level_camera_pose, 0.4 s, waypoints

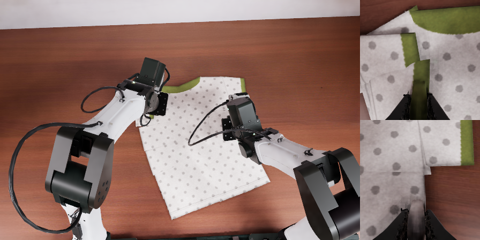R 156 872 348, -5 81 59, 99 -2 11, 12. L -96 853 396, 3 94 34, 99 2 -16, 11. Camera 895, -1 93 37, 100 1 0
R539718337495581559599498511012 L476713349503594534599502484011

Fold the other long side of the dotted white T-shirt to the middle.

R540715334490579561599513500000 L475707350507594532597501475000
